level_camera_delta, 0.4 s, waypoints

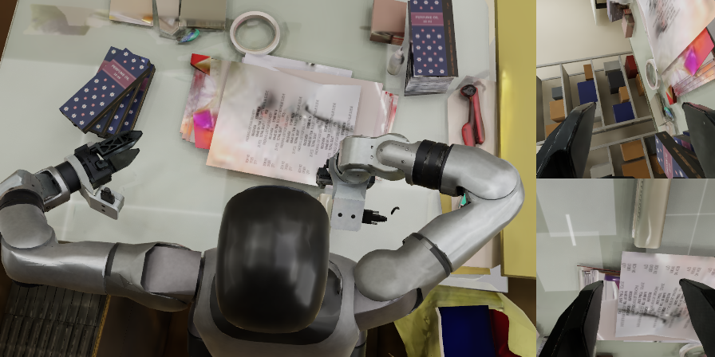R 120 1041 349, -3 99 10, -99 -4 10, 56. L -217 1010 408, 78 26 57, -27 96 -7, 62. Camera 1166, 0 95 33, 100 0 0

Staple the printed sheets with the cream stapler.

R500498503501501501499 L500500500500500500501
